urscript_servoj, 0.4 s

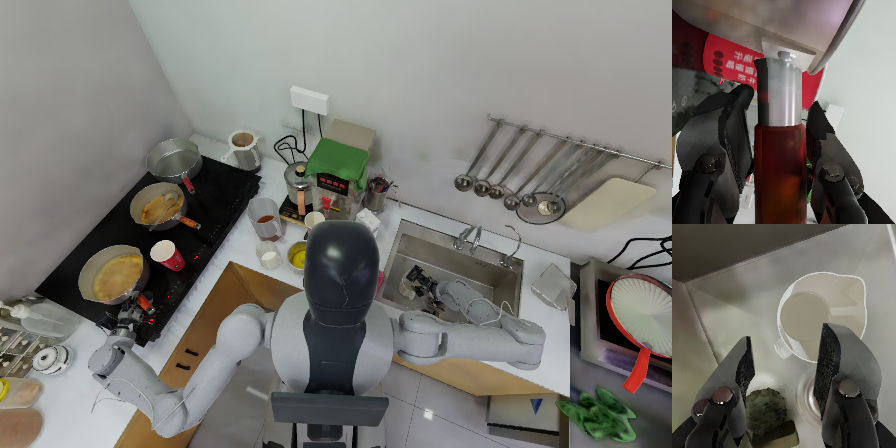R joints -47 7 9 -111 -40 -16 4, 305 -368 -4, 43 41 -80, 77 -63 9, 40. L joints 141 -59 -155 -77 -66 2 -61, 159 702 205, 99 4 -15, 14 22 97, 29. Camera -168 8 1314, 50 -1 -86, 3 -100 3
servoj([-0.8207, 0.1237, 0.1575, -1.9303, -0.6964, -0.2780, 0.0646]) # right
rq_move(171) # right
servoj([2.4547, -1.0286, -2.7007, -1.3361, -1.1498, 0.0427, -1.0598]) # left
rq_move(193) # left

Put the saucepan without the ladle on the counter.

rq_move(169) # right
servoj([2.4994, -1.1151, -2.7384, -1.3957, -1.1575, 0.0450, -1.0410]) # left
rq_move(255) # left
